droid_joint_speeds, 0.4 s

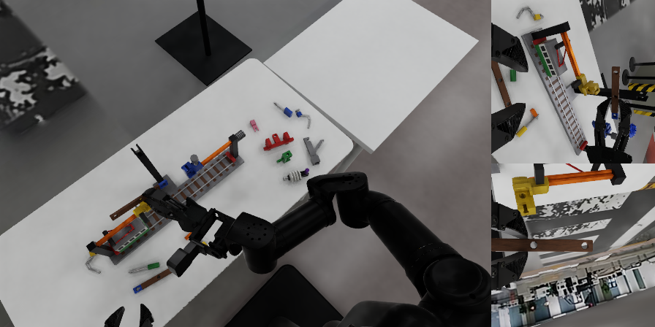R joints 138 -154 -105 -112 18 62 -4, 592 37 262, 92 33 -21, 30 -24 93, 17. L joints -42 104 -70 -142 81 10 8, 394 227 270, 67 -49 -56, -59 -81 1, 38. Camera 242 6 1053, 28 -27 -92, -69 -72 0

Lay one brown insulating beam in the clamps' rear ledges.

[-0.04, 0.23, 0.49, 0.28, 0.16, -0.01, -0.74, 1.00, 0.00, 0.00, 0.00, 0.00, 0.00, 0.00, 0.00, 0.55]
